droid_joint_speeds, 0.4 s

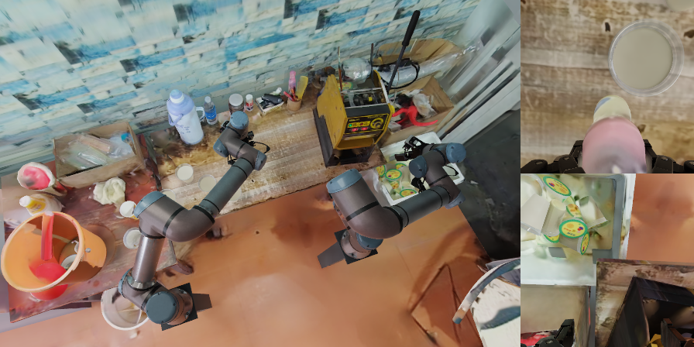R joints 7 -108 126 -110 -63 -84, 298 -767 226, 46 2 -89, -4 100 0, 88. L joints 39 -48 62 -109 -82 307, 630 -53 145, 17 2 -99, -6 100 0, 62. Camera -83 74 1511, 36 -12 -93, -32 -95 0

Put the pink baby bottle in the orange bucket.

[0.00, 0.00, 0.00, 0.00, 0.00, 0.00, 0.00, 0.05, -0.29, -0.14, 0.51, 0.03, -0.44, 0.51]
